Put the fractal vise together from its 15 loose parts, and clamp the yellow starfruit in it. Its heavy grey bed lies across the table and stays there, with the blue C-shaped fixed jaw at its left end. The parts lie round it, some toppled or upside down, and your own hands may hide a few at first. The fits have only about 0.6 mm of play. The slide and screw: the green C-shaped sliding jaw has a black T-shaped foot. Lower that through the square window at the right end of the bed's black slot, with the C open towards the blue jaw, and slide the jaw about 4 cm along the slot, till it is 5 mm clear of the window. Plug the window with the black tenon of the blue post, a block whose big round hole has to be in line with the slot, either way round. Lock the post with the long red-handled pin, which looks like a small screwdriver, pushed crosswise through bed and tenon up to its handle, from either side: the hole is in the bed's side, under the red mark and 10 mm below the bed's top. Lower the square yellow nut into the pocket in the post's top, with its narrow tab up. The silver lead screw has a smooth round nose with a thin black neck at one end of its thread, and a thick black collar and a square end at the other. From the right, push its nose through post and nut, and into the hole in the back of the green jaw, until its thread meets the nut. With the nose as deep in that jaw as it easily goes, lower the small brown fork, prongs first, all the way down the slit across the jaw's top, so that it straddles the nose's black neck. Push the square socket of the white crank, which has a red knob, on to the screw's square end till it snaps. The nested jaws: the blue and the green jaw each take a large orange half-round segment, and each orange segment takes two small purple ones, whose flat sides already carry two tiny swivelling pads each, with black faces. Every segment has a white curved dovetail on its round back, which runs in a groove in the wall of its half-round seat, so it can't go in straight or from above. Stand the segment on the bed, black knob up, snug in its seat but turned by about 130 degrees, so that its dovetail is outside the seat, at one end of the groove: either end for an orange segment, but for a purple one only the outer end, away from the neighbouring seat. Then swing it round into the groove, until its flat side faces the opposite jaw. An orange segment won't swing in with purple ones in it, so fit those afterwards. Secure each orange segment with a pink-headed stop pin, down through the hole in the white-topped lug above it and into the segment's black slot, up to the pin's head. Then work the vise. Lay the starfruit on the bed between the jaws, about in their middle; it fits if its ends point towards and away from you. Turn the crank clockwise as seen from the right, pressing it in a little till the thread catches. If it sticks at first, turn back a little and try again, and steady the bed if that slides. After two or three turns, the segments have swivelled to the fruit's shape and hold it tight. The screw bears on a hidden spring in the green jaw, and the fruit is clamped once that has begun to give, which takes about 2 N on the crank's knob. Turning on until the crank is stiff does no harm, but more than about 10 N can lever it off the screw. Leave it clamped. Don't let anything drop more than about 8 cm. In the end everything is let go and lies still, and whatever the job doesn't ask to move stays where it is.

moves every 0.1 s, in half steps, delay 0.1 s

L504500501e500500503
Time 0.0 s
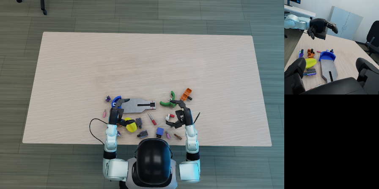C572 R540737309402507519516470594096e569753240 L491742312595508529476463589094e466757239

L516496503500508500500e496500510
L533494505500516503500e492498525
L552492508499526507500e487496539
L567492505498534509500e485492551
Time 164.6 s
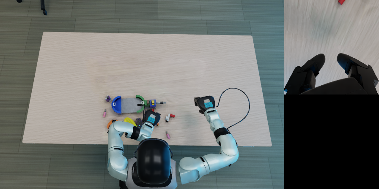C572 R584762322499600501457499590024e596709262 L520784305501600500559499580029e477733286

L502510504503502500505
L502504501501500498505
L502500501500500500469
L502500501502500501469
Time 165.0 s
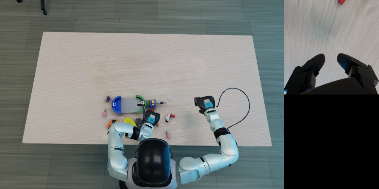C572 R584762322499600501457499590024e596709262 L520785305501600501560499580026e477734286

L502500501502500501481
L500498503503500500490
L499498504501500498490
L500498503501500498490
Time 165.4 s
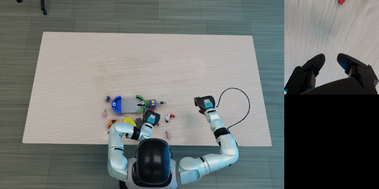C572 R584762322499600501457499590024e596709262 L520785305500600501560499580013e478734286

hold
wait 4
L503496500
L503492500
L503480500
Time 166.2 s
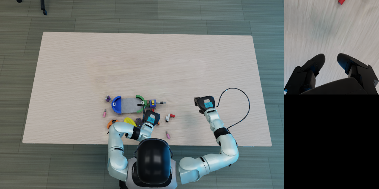C572 R584762322499600501457499590024e596709262 L520785306501600502560498580013e477734286

L502470501
L496456505
L490448505497496503490
L476436516496490502490
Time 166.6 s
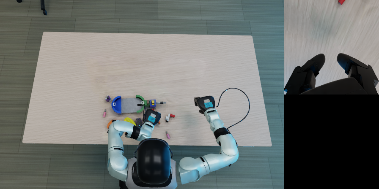C572 R584762322499600501457499590024e596709262 L520778307501600503560497580013e476729288

L461430527496484502490
L442426543496476499490
L436426550496472499490
L428434559496470499490
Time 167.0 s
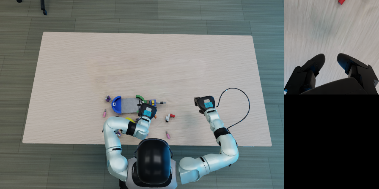C572 R584762322499600501457499590024e596709262 L512767313499600503551498586013e471721290

L427444564496468499490
L423476568494468498490
L417502571496466499490
L429536560496470499490
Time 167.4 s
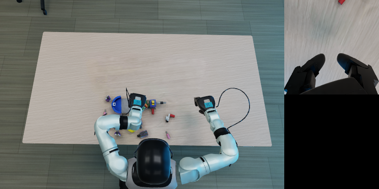C572 R584762322499600501457499590024e596709262 L497759326500600501531499595013e463714288

L439554553499474502490
L460562537500484500490
L475558526504492501490
L490550518504496501490
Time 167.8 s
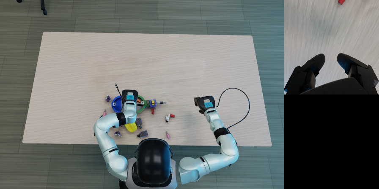C572 R584762322499600501457499590024e596709262 L490769331500600498521502598013e462718287

L497544516
L504528517
L508518518
L507506517
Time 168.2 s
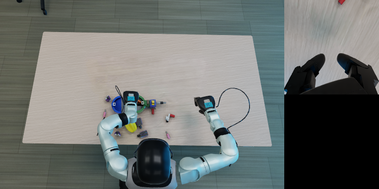C572 R584762322499600501457499590024e596709262 L492777333500600499521501598013e466724287

L502504513
L498500509
L495500506
L493498505
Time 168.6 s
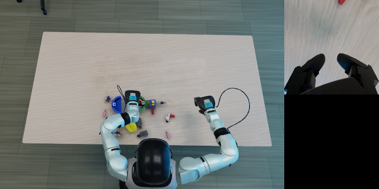C572 R584762322499600501457499590024e596709262 L494778334500600500521500598013e468725288

L493498505
L493498505
L493498505
L495498503
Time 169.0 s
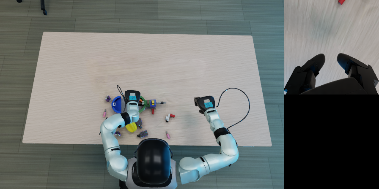C572 R584762322499600501457499590024e596709262 L493778334500600500520500598013e468725288

L496498502
L497496503
L499496502
hold
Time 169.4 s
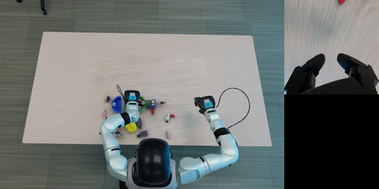C572 R584762322499600501457499590024e596709262 L493778334499600500520500598013e468725288

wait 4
L500504503503500500490
L502506504
L505510504506500500490
L507512504507500501490
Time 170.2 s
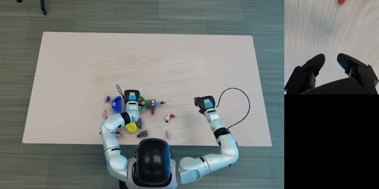C572 R584762322499600501457499590024e596709262 L493778335499600501520499598013e468725288

L506510505506500500490
L505504507
L503504505
L506504505
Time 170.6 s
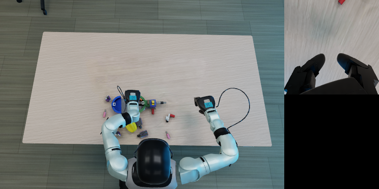C572 R584762322499600501457499590024e596709262 L493779336499600504519496598013e469726288

L506504505
L503504505
L503502505
L505500507
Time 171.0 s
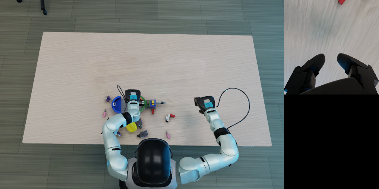C572 R584762322499600501457499590024e596709262 L494780337499600503519497598013e470727288

L505500507
L500500500500500500490
hold
hold
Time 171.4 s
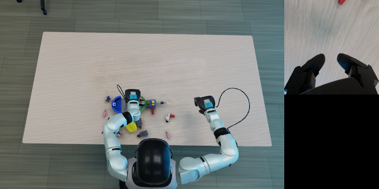C572 R584762322499600501457499590024e596709262 L494780337499600503518498598013e471727288

hold
hold
L503500500
L506500500503502500490
L507498501504510501490
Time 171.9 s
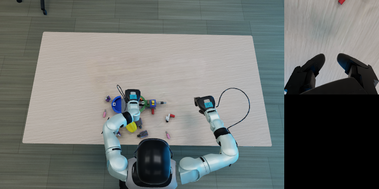C572 R584762322499600501457499590024e596709262 L494780337499600503518497598013e471727288

L510498501503520500490
L510500504503530500490
L510500504500532500490
L513498503500534500490
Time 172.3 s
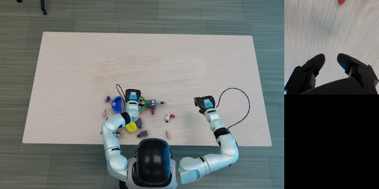C572 R584762322499600501457499590024e596709262 L494780337499600505530496595013e469726288

L514498502500534500490
L514500502500534500490
L511500502500532500490
L511500502498532499490
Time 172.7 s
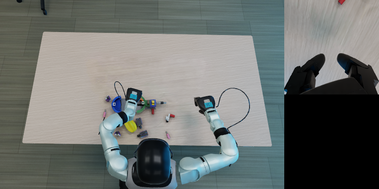C572 R584762322499600501457499590024e596709262 L495780338500600505546495589013e467724288

L513500500497534500490
L513498500497534500490
L514498499500534500490
L515500497498528499490
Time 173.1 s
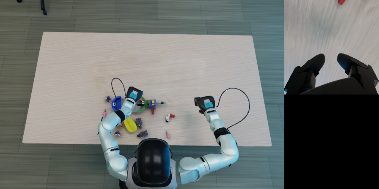C572 R584762322499600501457499590024e596709262 L496780338500600505562496578013e465723288

L510500498500522500490
L506498500498514499490
L506498500498508499490
L504498498
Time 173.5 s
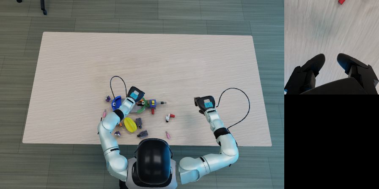C572 R584762322499600501457499590024e596709262 L497780338501600505572496570013e465723288

L503498500
L503498500
hold
L503500500
L503500500498498499519
L503500500498498499519
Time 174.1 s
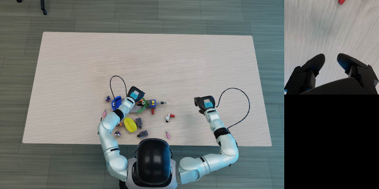C572 R584762322499600501457499590024e596709262 L497780338501600505572496569013e465723288

L503500500500500500515
L500500500500498500511
L498496499500498500508
L498490499500500500507
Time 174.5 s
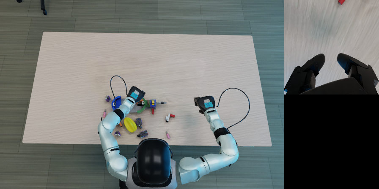C572 R584762322499600501457499590024e596709262 L498779338501600505572496569022e465722288

L500476497498500499506
L498466499500500500506
L500472497498500499505
L503480497498500499505
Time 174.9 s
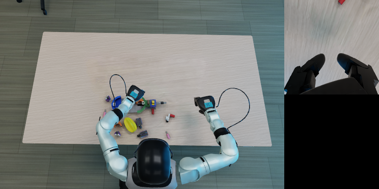C572 R584762322499600501457499590024e596709262 L498774338501600505572496569023e464720288

L501490498498500499505
L500494500500498500505
L500498500500498500505
L499498502500498500505
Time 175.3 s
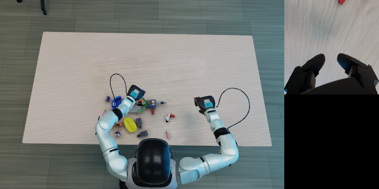C572 R584762322499600501457499590024e596709262 L498774338501600505572496569023e463718288

L499498502500500500505
L499498502500500500505
L496492499501494498476
L491486498504490498476
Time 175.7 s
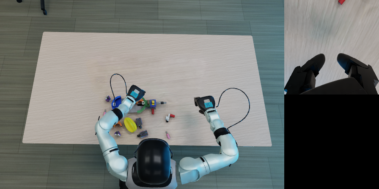C572 R584762322499600501457499590024e596709262 L498773338501600505571496570018e462718287

L479482487508468497485
L470482479514452493500
L453502472519428490500
L442524466520416489500
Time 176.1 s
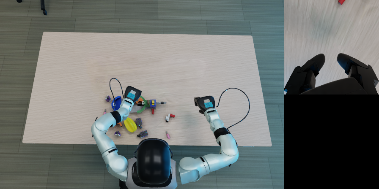C572 R584762322499600501457499590024e596709262 L492771335503599513550488586000e459720285

L442546469520416489500
L447554476522424490500
L459554489518446494500
L467552498513464500500
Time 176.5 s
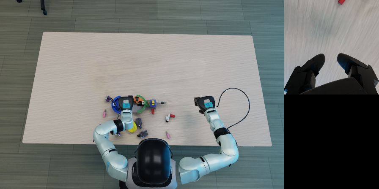C572 R584762322499600501457499590024e596709262 L483782329501597523506477597000e460732281

L483536504509484502500
L493528499504496501500
L496514499
L503508497
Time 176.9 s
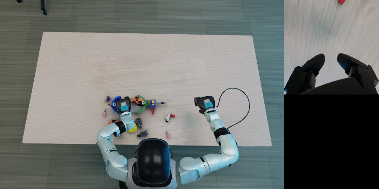C572 R584762322499600501457499590024e596709262 L481786330499597526498474597000e462738279

L503504497
L504504495
L502504494
L502504494
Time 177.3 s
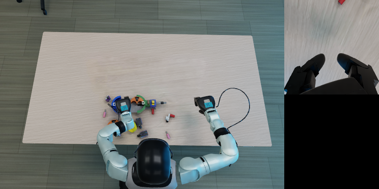C572 R584762322499600501457499590024e596709262 L481786330500597526498474596000e462738279

L504504495
L503504497
hold
hold
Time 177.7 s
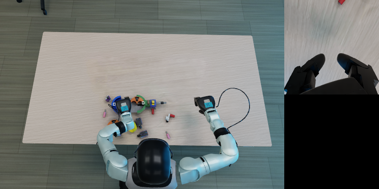C572 R584762322499600501457499590024e596709262 L481787330499596527499473596000e462738278

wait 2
L502500501
L503500503
L503500505
L505498507
L505496507
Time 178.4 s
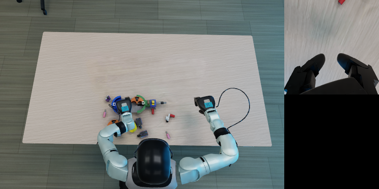C572 R584762322499600501457499590024e596709262 L482787330499597526500474597000e463739278

L506496508
L506496508
L508496507
L509496508
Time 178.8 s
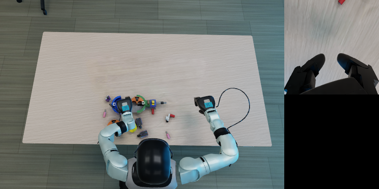C572 R584762322499600501457499590024e596709262 L482787330498596526499474596000e464739279

L511496509
L510498506
L510498504
L500500500500500500500
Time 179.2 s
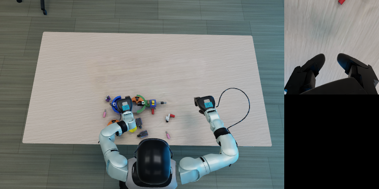C572 R584762322499600501457499590024e596709262 L482787331497596526499474596000e465739279

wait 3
L503500503
L505500504
L505500510
L507498514
L508498518
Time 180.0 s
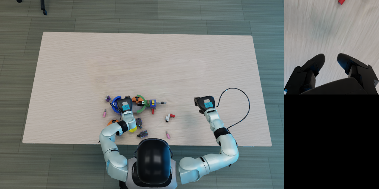C572 R584762322499600501457499590024e596709262 L482788332496597526498474597000e466739280

L510498519
L513498519
L513498519
L511496512
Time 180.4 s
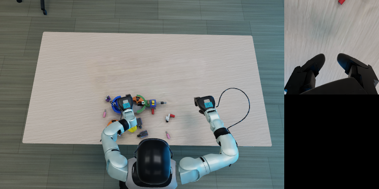C572 R584762322499600501457499590024e596709262 L483788334496596526498474597000e468738281

L512496513
L515496513
L514496512
L516498512
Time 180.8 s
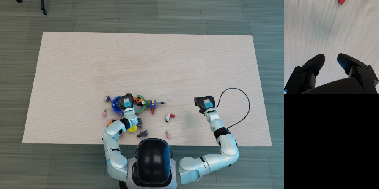C572 R584762322499600501457499590024e596709262 L484788336496597526498474597000e470738282

L518496513
L519496514
L522496514
L522496514
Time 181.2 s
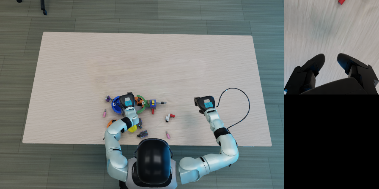C572 R584762322499600501457499590024e596709262 L486788338496596526497474597000e472738282

L524496512
L521496510
L520498507
L526498507
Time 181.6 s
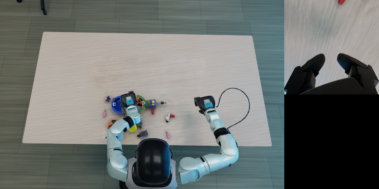C572 R584762322499600501457499590024e596709262 L487788339496596526497474596000e475738283

L525496508
L526498507
L522498506
L519498503
